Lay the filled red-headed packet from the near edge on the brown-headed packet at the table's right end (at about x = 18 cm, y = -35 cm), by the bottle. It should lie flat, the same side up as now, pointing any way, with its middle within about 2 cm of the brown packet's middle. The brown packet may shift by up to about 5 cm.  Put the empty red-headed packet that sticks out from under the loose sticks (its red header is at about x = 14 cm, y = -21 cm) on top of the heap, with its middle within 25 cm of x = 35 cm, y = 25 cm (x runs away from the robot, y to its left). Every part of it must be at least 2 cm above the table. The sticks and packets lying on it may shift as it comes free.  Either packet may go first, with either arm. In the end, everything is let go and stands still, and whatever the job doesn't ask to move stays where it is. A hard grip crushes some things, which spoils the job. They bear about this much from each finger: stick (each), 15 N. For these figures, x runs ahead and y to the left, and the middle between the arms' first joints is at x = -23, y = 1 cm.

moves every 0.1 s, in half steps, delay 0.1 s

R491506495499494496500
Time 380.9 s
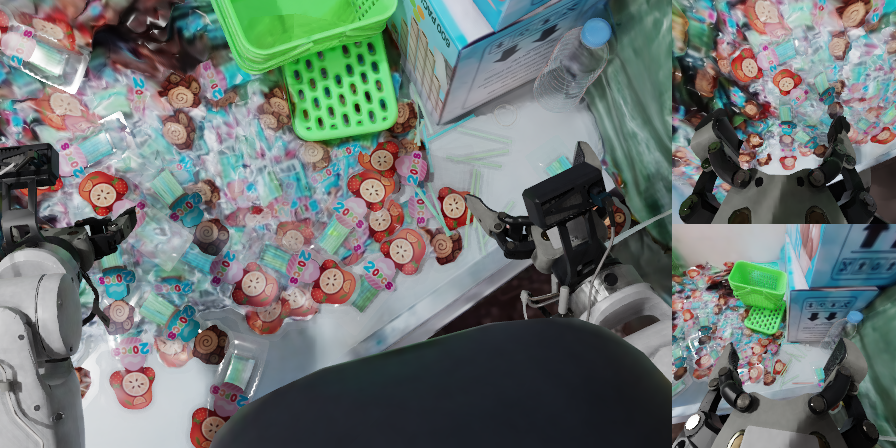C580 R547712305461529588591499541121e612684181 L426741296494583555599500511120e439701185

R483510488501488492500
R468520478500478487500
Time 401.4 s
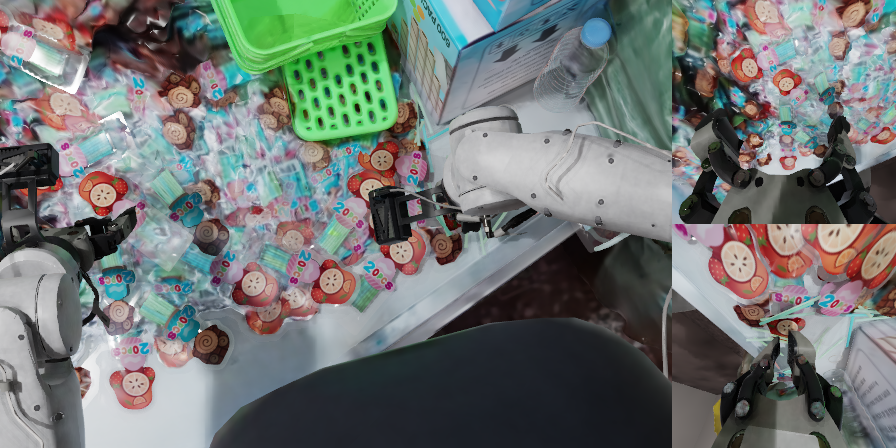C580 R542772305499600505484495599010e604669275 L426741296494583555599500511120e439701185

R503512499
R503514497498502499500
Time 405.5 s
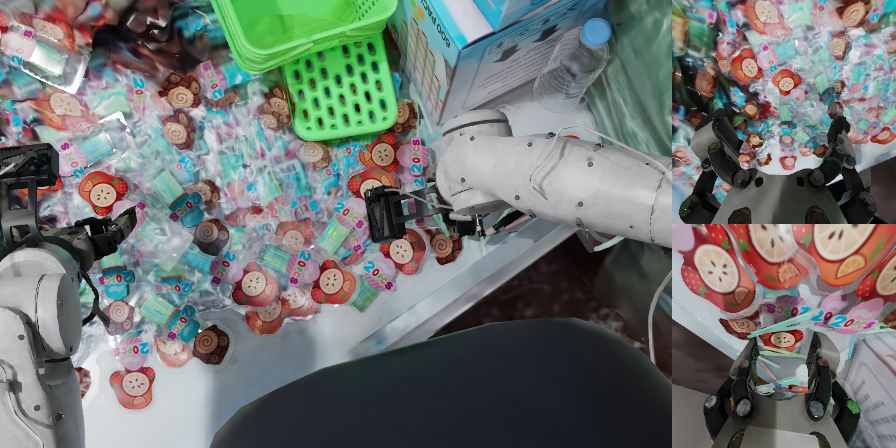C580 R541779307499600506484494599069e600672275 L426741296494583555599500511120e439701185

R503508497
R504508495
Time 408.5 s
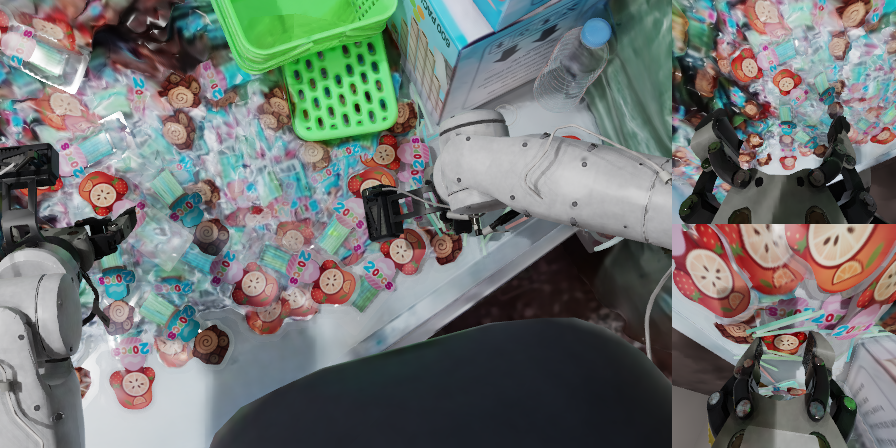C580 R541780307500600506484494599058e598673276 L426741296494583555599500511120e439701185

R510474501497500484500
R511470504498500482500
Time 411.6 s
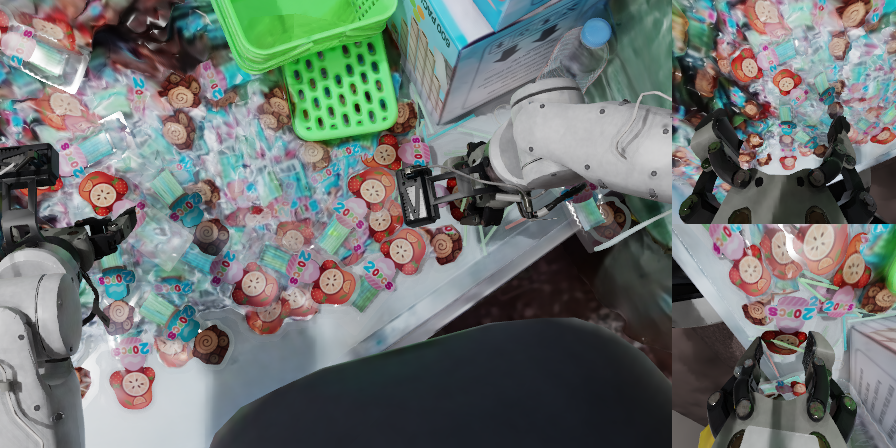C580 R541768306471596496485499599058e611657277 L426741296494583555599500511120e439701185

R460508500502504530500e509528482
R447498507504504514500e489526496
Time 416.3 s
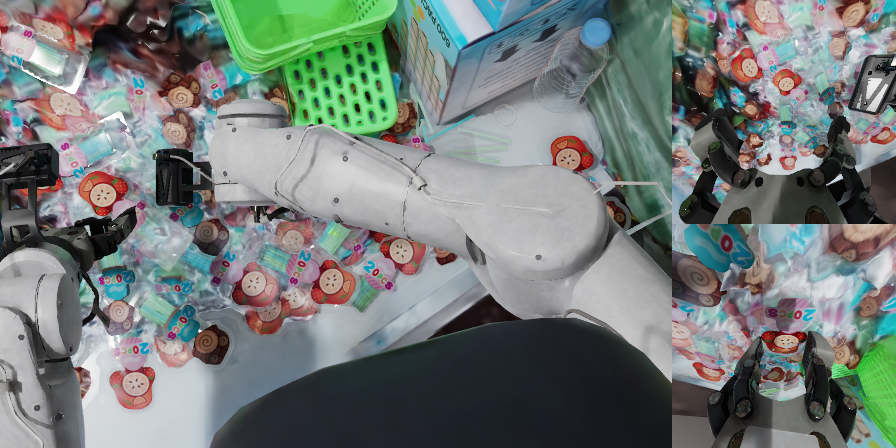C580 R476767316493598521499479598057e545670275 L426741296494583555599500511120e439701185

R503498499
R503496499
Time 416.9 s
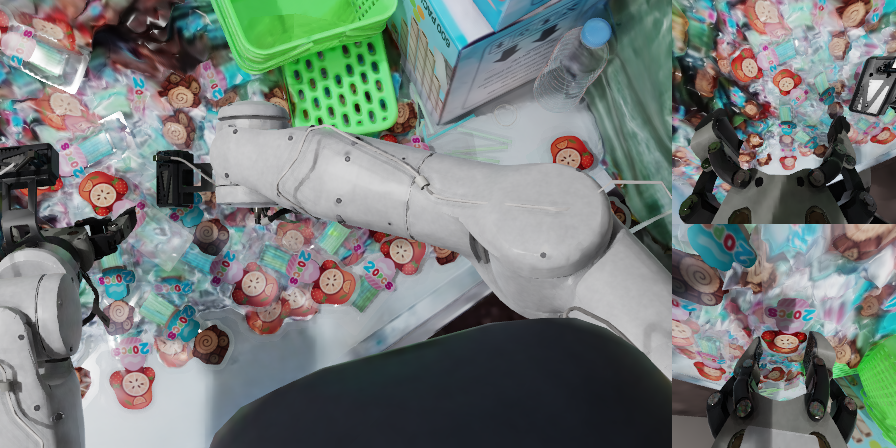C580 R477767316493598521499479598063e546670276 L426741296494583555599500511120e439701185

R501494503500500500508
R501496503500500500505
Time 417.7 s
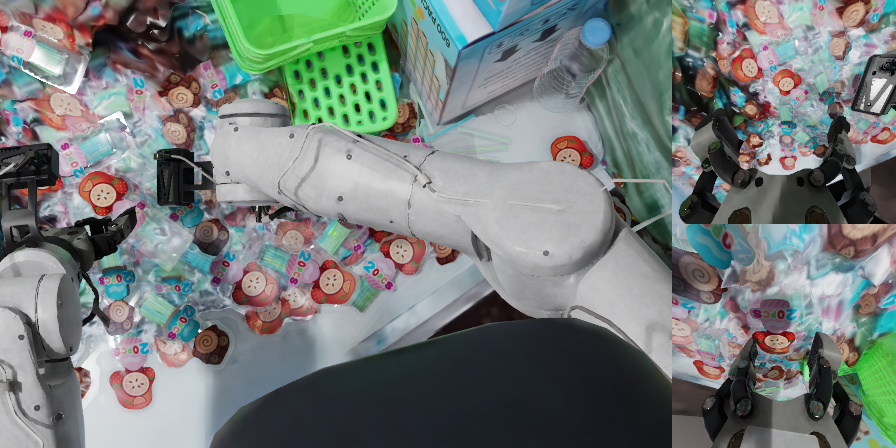C580 R477766316493598521499479598073e547669276 L426741296494583555599500511120e439701185

R497436501
R497420501
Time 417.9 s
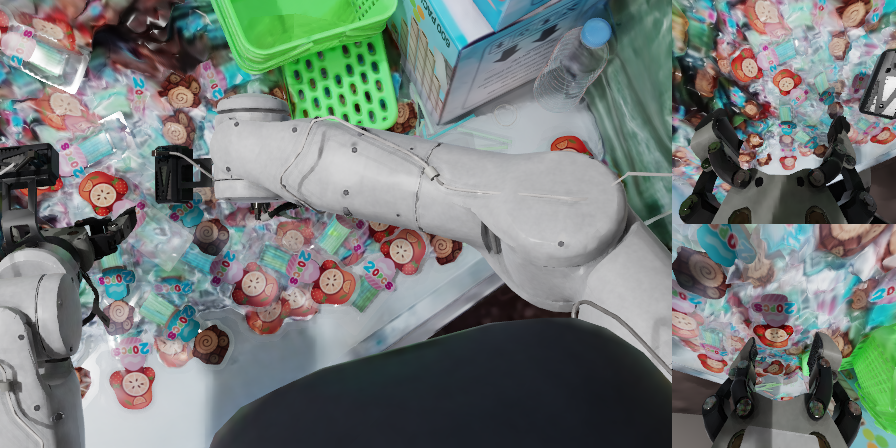C580 R477761316493598520499479598073e549668278 L426741296494583555599500511120e439701185

R495430502501500503505
R495450502502500501505
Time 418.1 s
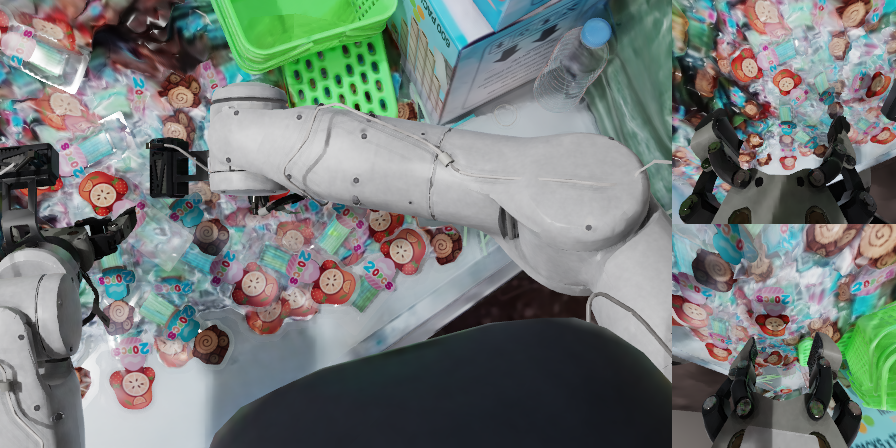C580 R477753316493598521499479598074e552665281 L426741296494583555599500511120e439701185

R498476499
R497492501
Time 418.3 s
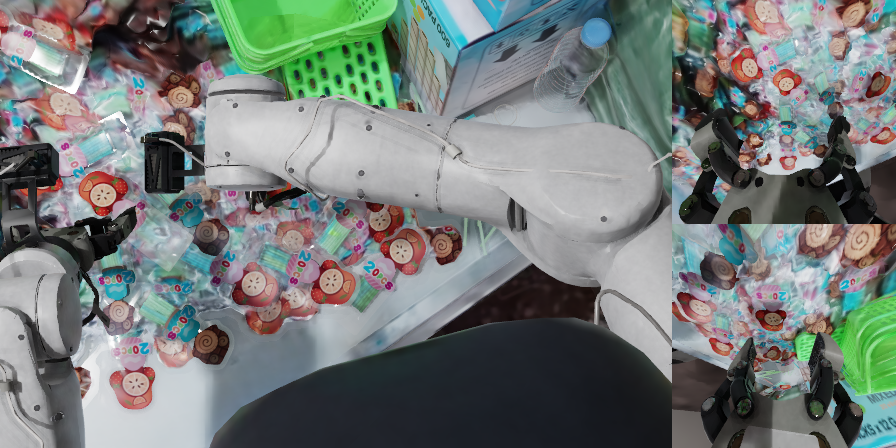C580 R477749316493598521499479598077e553663282 L426741296494583555599500511120e439701185

hold
hold
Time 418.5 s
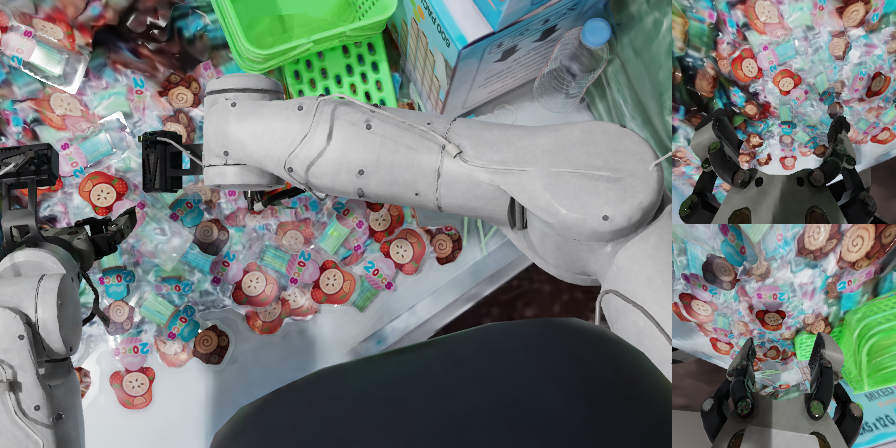C580 R477749316493597521499479598077e553663282 L426741296494583555599500511120e439701185

hold
hold
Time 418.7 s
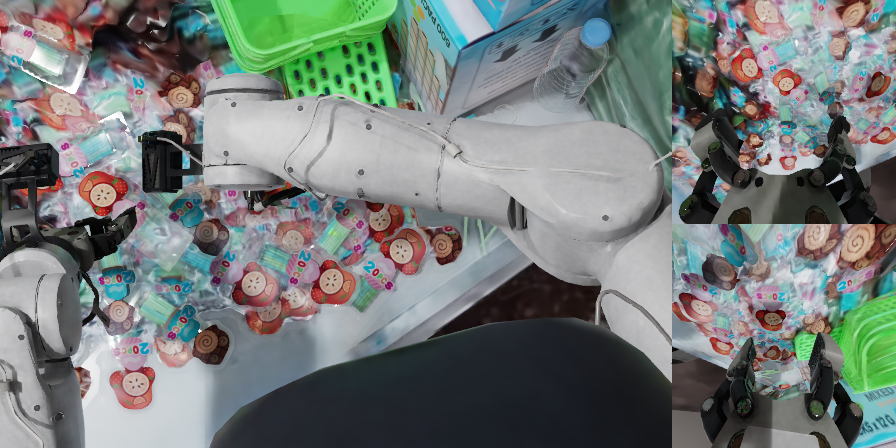C580 R477749316493597521499479598077e553663282 L426741296494583555599500511120e439701185

hold
hold
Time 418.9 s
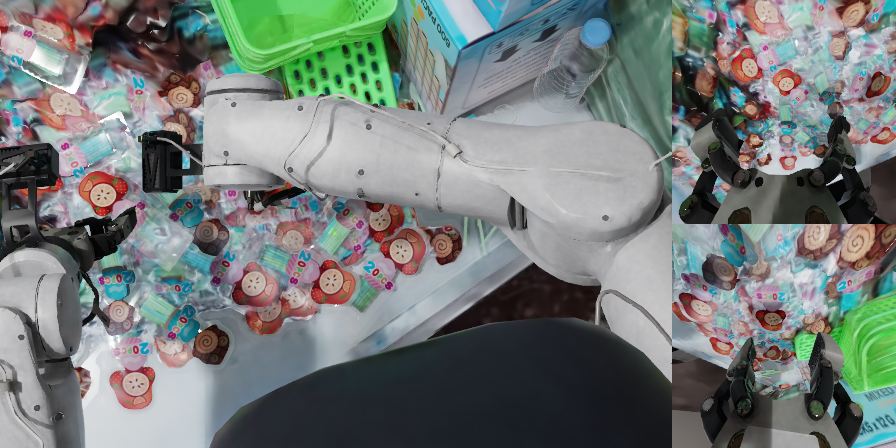C580 R477749316493597521499479598077e553663282 L426741296494583555599500511120e439701185

hold
hold
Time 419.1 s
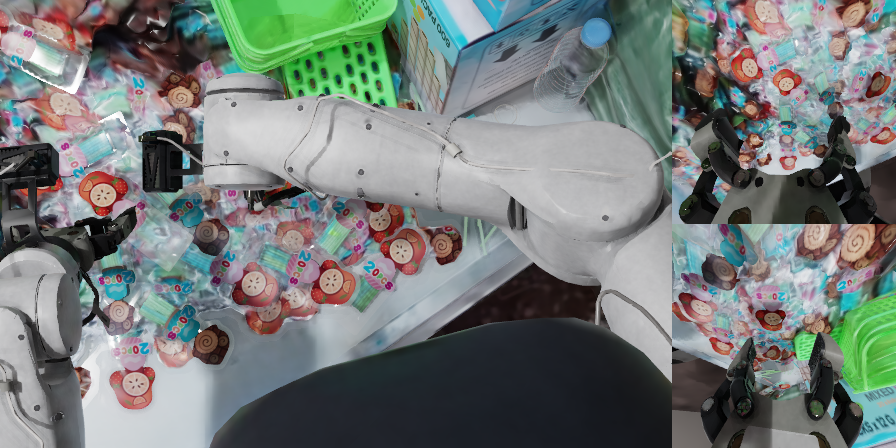C580 R477749316493597521499479598077e553663282 L426741296494583555599500511120e439701185

hold
hold
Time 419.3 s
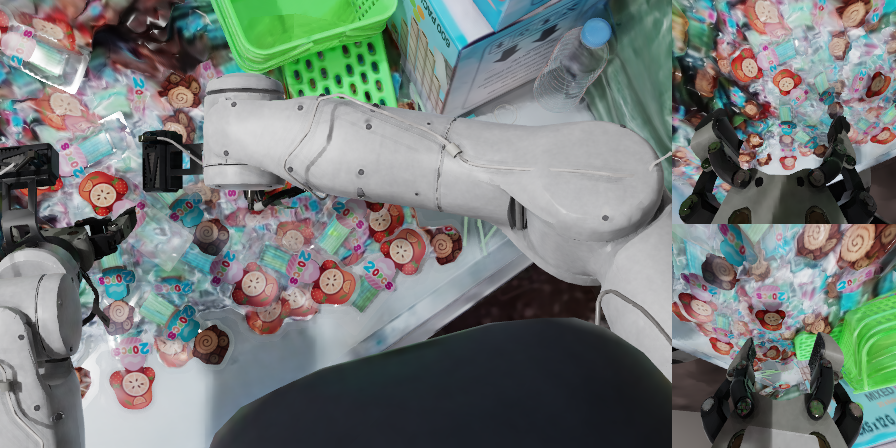C580 R477749316493597521499479598077e553663282 L426741296494583555599500511120e439701185

hold
hold
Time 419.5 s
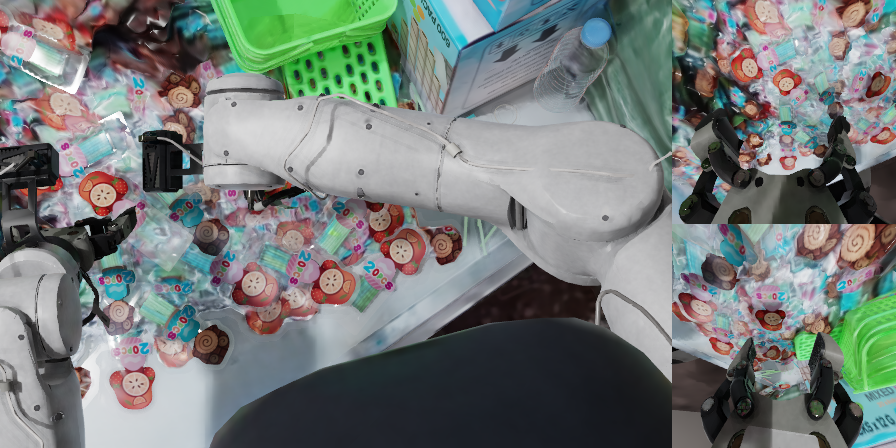C580 R477749316493597521499479598077e553663282 L426741296494583555599500511120e439701185

done
